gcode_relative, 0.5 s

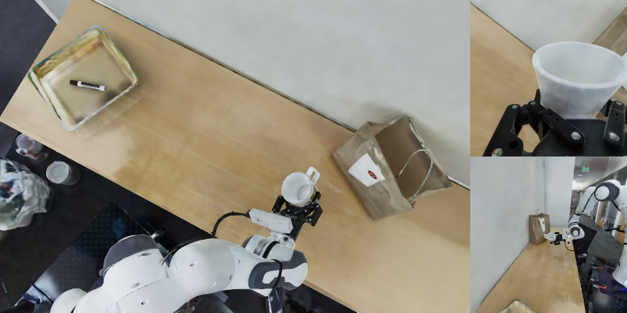R 635 -186 99, 94 18 -29, 32 -74 59, 82. Camera 434 -80 1408, 10 10 -99, 65 -76 -1

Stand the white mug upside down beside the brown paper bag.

G91 G1 X17.3 Y-29.6 Z17.4 A-41.9 B-5.8 C16.4 S41.8
